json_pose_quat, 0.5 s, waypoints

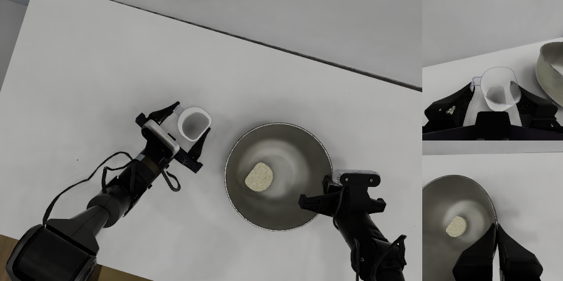R 419 -140 83, 45 27 -85, 24 -95 -18, 3. L 451 167 52, 85 -35 -40, -37 -93 1, 78. Camera 388 99 953, 4 1 -100, 32 -95 0
{"right": {"position": [0.419, -0.140, 0.083], "rotation": [0.118, -0.957, -0.094, -0.248], "gripper": 0.003}, "left": {"position": [0.451, 0.167, 0.052], "rotation": [0.108, 0.820, -0.157, 0.539], "gripper": 0.078}}

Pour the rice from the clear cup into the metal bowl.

{"right": {"position": [0.418, -0.140, 0.081], "rotation": [0.116, -0.957, -0.101, -0.247], "gripper": 0.030}, "left": {"position": [0.450, 0.167, 0.051], "gripper": 0.100}}
